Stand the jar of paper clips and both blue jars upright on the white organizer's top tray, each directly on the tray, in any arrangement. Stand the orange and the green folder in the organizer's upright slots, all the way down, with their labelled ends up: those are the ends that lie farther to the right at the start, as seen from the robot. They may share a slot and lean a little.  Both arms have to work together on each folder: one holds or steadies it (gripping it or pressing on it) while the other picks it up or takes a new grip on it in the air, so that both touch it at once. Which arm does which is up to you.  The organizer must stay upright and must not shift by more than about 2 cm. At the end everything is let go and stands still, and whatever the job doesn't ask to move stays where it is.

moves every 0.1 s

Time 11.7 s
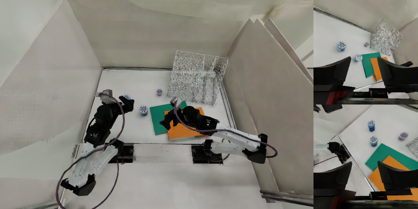C561 R515682328421540546557523579088 L461665345522522595586450492089

R502502516501511500492
R503503532501521500492
R501515553501534496494
R498522567501543494500
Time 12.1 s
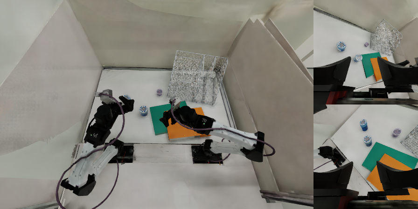C561 R516689335433546558572520567080 L461665345522522595586450492089

R495526579502550492500
R494521586505554493500
R491515592510556496500
R492514593514556497500
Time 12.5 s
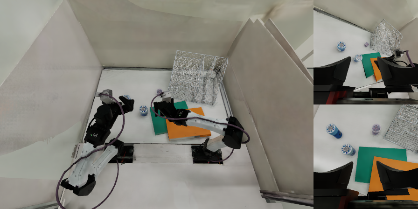C561 R511704358474554580596506527080 L461665345522522595586450492089

R495519589517552497500
R500524585519549496500
R507526576519543495500
R509525569518538494500
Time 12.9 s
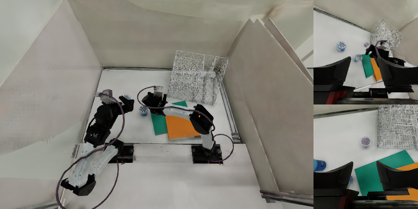C561 R505718384514543589599499485080 L461665345522522595586450492089

R510518556516530495500
R509511547515525496500
R509504533512518497500
R507499525510514497500
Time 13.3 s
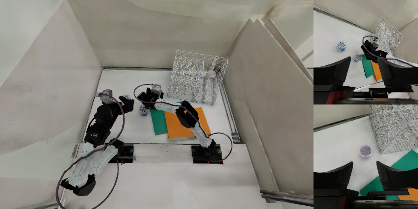C561 R505726398533534588593501464080 L461665345522522595586450492089

R508494514507510497500
R508491508505507497500
R510491504504505496500
R510491503503504496500
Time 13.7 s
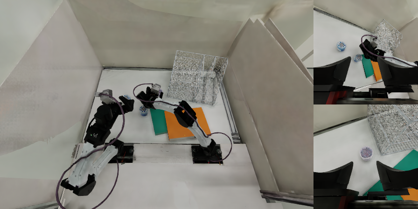C561 R504726400537532587592502461080 L461665345522522595586450492089

R509491503503504496500
R509492503503504496500
R507492503503503497500
R505494502502502498500
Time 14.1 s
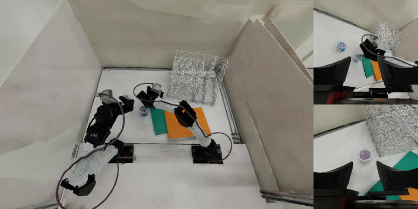C561 R506725401540529587591501458080 L461665345522522595586450492089

R502498501
hold
hold
hold
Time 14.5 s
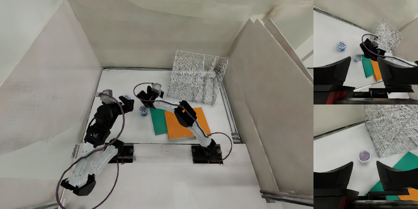C561 R507724401541527587590501457080 L461665345522522595586450492089

R499502500
R499502500
hold
R499502500
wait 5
R497504509501499502500
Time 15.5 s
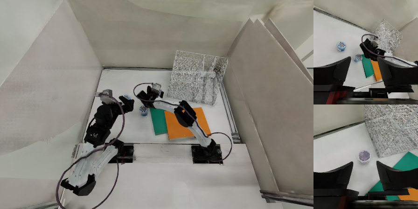C561 R507724401541527587591500458080 L461665345522522595586450492089

R495507518502497504500
R502520528502498503500
R511533535501499502500
R515539529499500500500
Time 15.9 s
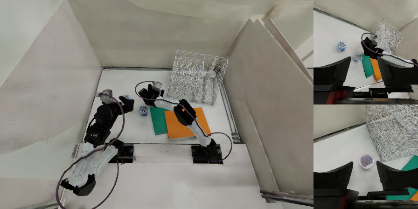C561 R509728409541526587590502457080 L461665345522522595586450492089

R515540522497500499500
R506526511498498500494
R498513504499497502493
R495505501500497503489
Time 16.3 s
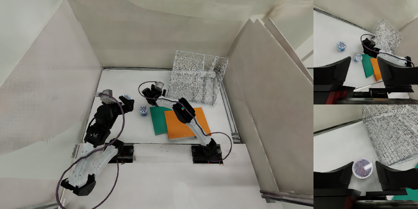C561 R513735414544526586589499455073 L461665345522522595586450492089

R495504499500497503493
R496505499499497502490
R496505498499497502494
R497504499499498502490
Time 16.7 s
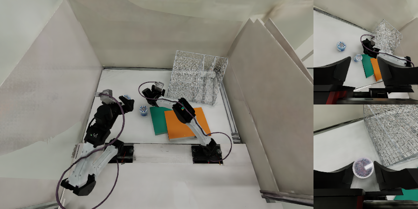C561 R513737414542527586590499456061 L461665345522522595586450492089

R498501500500499502493
R498498500500500502474
R499498500501500501478
R500498500500500501481
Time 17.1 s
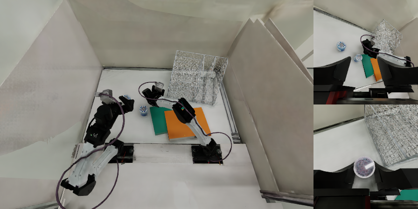C561 R512737414541528587590500457054 L461665345522522595586450492089

R500498500500500500481
R500498500500500501481
R502489498498500498490
R504481496496499495490
R501458497495497495490
R498435499495494495490
R493408504497491497490
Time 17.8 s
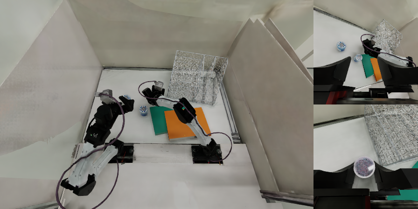C561 R513734412540532586592492461054 L461665345522522595586450492089

R489385509501489500490
R490372513502487501490
R494373513502486501490
R505380516502485500490
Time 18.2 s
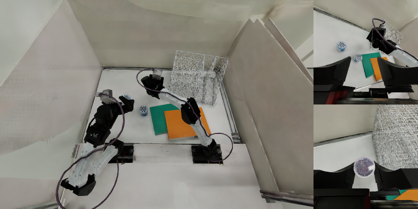C561 R507702416527531591596496473054 L461665345522522595586450492089

R515388518502485500490
R528397521503484500490
R534400523504484502490
R548411525506485502490
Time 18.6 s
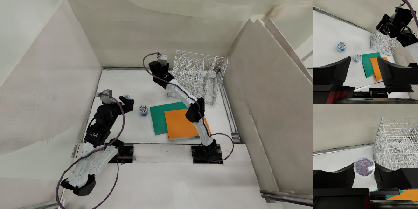C561 R514677425515531594599499485054 L461665345522522595586450492089

R557418529507486503490
R569441533507489501490
R575456539507491501490
R576476542506494500490
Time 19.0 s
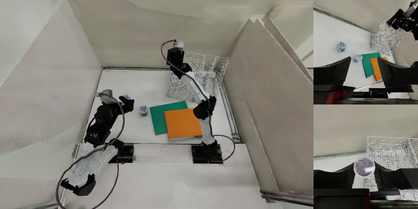C561 R538666437510531595599499490054 L461665345522522595586450492089

R573489544506496501490
R562496541507497501490
R553497539508498501490
R537494536511498501490
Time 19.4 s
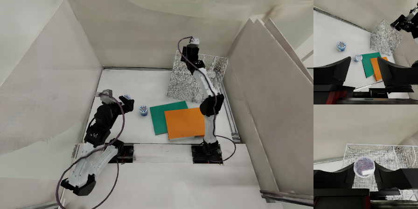C561 R563669448514531594599499486054 L461665345522522595586450492089

R526495535512498501490
R513512528509498501490
R506528520506497500490
R501532513504498500490
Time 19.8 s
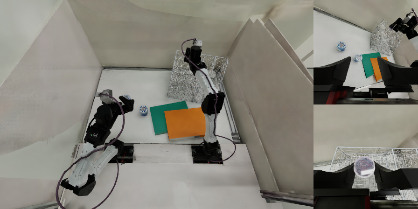C561 R568680453513532594599499486054 L461665345522522595586450492089

R500521509505498500490
R501496508510499501490
R502497505507499500490
R503497502504499500490
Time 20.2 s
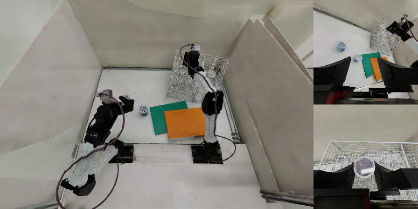C561 R568686455513529595599500487054 L461665345522522595586450492089

R503497501
R503498501
R503498500
R503498500
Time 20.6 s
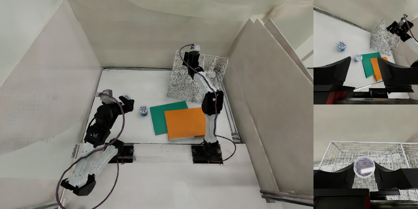C561 R568686455512528595599500487054 L461665345522522595586450492089

R503498500
R503498500
R503498500
R503498500
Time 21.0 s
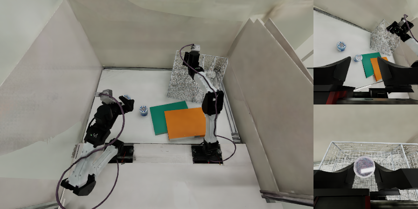C561 R568686455511528595599501488054 L461665345522522595586450492089

R503498500
R503498499
R503498499
R502498499
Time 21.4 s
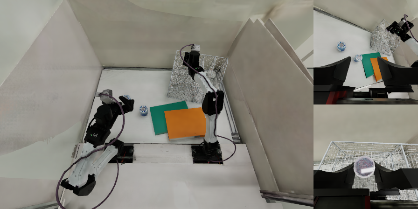C561 R568686455511528596599500489054 L461665345522522595586450492089

R501498500
R501498500
R500498500
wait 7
R500498500500500500526
R500498500500500500526
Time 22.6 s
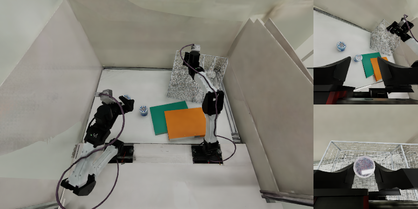C561 R568686455511529595599500489067 L461665345522522595586450492089

R500498500501500500523
R499494502
R499493502503500500500
R499493502503500501500
R499493502503500501500
R498489494503500501500
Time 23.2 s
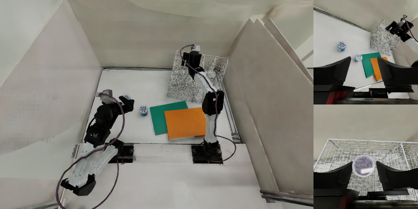C561 R569687455512530595599499488079 L461665345522522595586450492089

R498485486
R495478469
R492470456501499500500
R482463448502495500508
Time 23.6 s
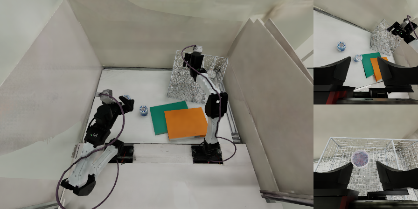C561 R571681447513529595599499487080 L461665345522522595586450492089

R468461445502489500508
R451468440501482498506
R440477437499477497500
R431486434498473496500
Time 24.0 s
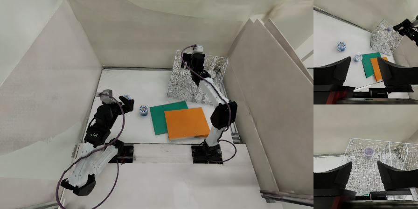C561 R560664429501522598600499500087 L461665345522522595586450492089

R426490433497470495500
R423496432497468495500
R422501432497467494500
R420514432497466494500
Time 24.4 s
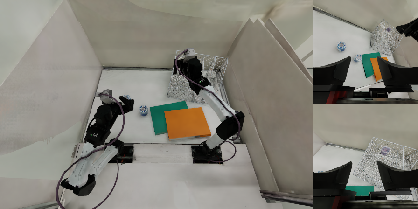C561 R539655408473517595596496528087 L461665345522522595586450492089

R418523433497465493500
R420542436496464493500
R422552440496465494500
R429565444496466495500
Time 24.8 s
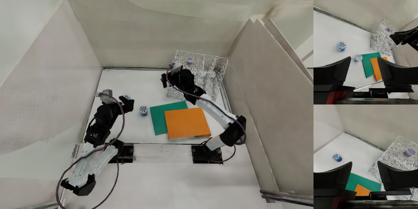C561 R517664389446522581582492557087 L461665345522522595586450492089

R433570447495467495500
R439573449495468496500
R442573451495468498500
R445583454494470497500
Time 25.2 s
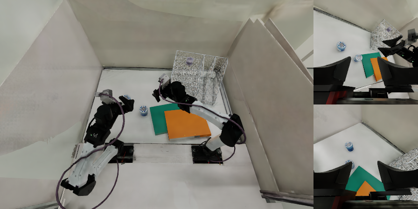C561 R502682375427528563563492577087 L461665345522522595586450492089

R448596456492471495500
R456596459490474493500
R463588461490477493500
R473567468492482495500
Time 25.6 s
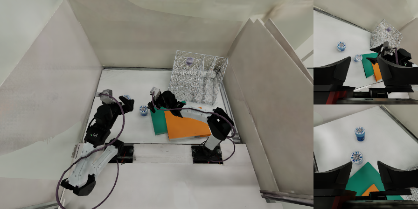C561 R491708366419538544546496589087 L461665345522522595586450492089

R480553472494485497500
R487537478495489498500
R491527482496492498500
R494522484496493498500
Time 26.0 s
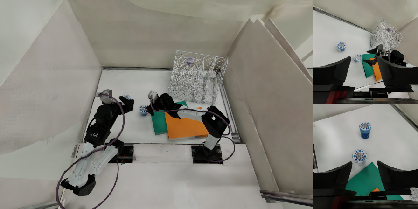C561 R488713364417539539541497591087 L461665345522522595586450492089

R495522484496494498500
R495523485496494498500
R496523485496494497500
R497523486496495497500
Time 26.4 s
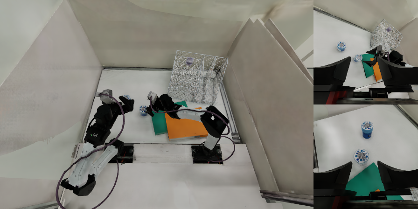C561 R487716362415540536538498593087 L461665345522522595586450492089

R499517490497497497500
R500508495
hold
R500498501
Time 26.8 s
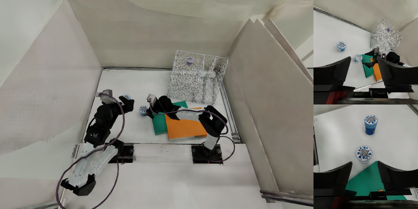C561 R487719360416542533536499593087 L461665345522522595586450492089

R500498501
R500498501
R500498501
R500498501
R500498501
R500498501
R500498501
hold
R494501504501501502500
R488503507502501503500
R479516510502501503500
R472529511
R469534512500501501500
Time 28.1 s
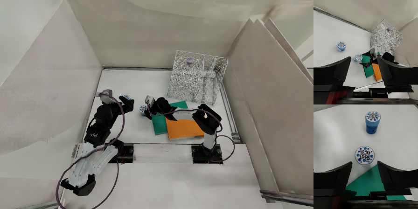C561 R482728361415543532534499594087 L461665345522522595586450492089

R469531513
R475519513501502502500
R480510513501502503500
R486500510501503503496
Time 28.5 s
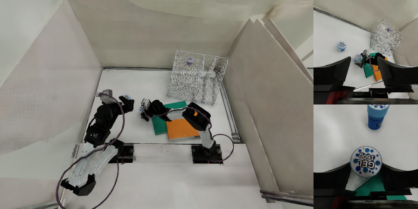C561 R477738362416545531534499594086 L461665345522522595586450492089

R490494509501503504500
R492493507501503503491
R493494507500502503494
R494495506500502502491
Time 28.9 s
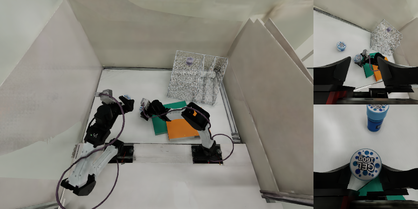C561 R475737363416544531534498594077 L461665345522522595586450492089

R494496506500502502495
R495497505500502502491
R497499503500501501494
R499500502500501500463
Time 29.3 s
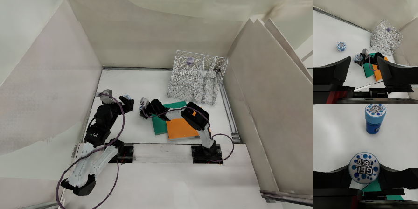C561 R474736364415542533536499593067 L461665345522522595586450492089

R499500501500500500467
R500500500500500500470
R500500500500500500470
R500500500500500500470
R504496497497500497490
R508492495495500494490
R511472498495503493490
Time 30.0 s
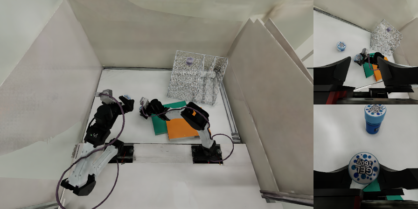C561 R474736364416544532536499593065 L461665345522522595586450492089

R515451500495505493490
R525427512497511495490
R529405525500516499490
R535393538503520502490
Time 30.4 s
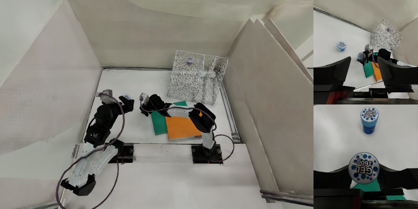C561 R478722365422552536543501590065 L461665345522522595586450492089

R543393545503524502490
R552402548502526501490
R557411545500527499490
R561416541500526499490
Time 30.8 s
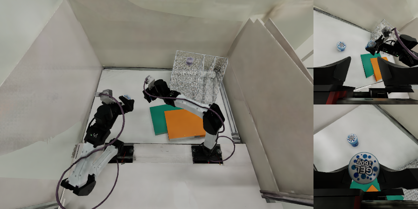C561 R488695381432548555563500578065 L461665345522522595586450492089

R564416538500526499490
R569416538501527500490
R573414539503528501490
R579422542504529502490
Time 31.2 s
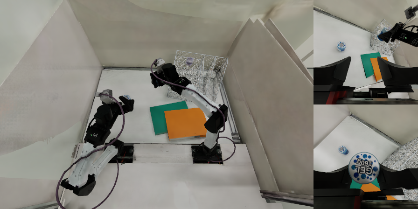C561 R504669395447545572580500560065 L461665345522522595586450492089

R583435545504530502490
R586463551502531501490
R587486555500532500490
R587507556498532499490
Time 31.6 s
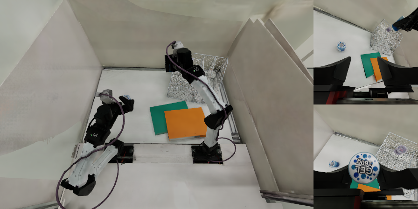C561 R527654412469539587594501533065 L461665345522522595586450492089

R587514555498531499490
R582516551500529500490
R578515547501527500490
R564508541504522501490
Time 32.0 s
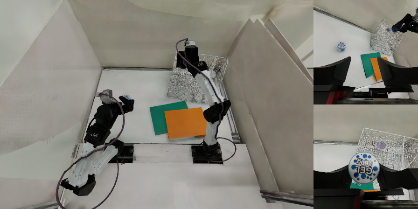C561 R551665428495545589600499506065 L461665345522522595586450492089

R551498538508518502490
R536496531511513503490
R527495525512510504490
R519509516510507503490
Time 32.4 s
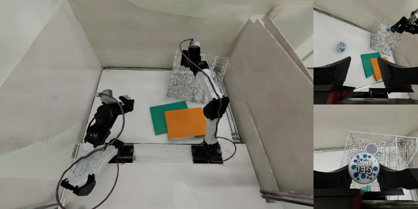C561 R560672436505544590600500494065 L461665345522522595586450492089

R516525507506505501490
R514525501504504500490
R513506498507503501490
R513493496507503501490
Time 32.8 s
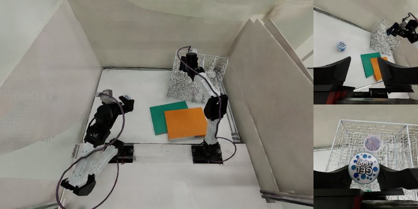C561 R560685438507544589600500493065 L461665345522522595586450492089

R514501494504503500490
R513501495502503500490
R513501494
R513502494
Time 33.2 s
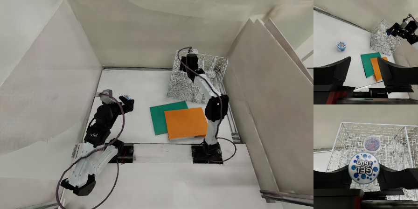C561 R561685438507541591600501492065 L461665345522522595586450492089

R513502494
R513502494
R513502493
R512502494498502499490
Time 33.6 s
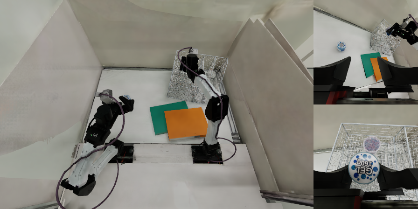C561 R561685438507540591600501492065 L461665345522522595586450492089

R512503494498502498490
R508503496498501498490
R505502496
R502503497
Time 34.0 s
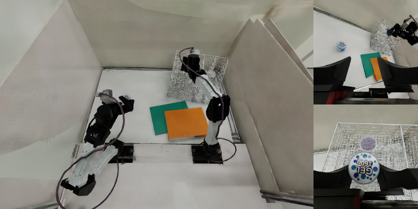C561 R564685437508541591600501490065 L461665345522522595586450492089

R501502498
R501502498
R501502498
R500502498
R500502499
hold
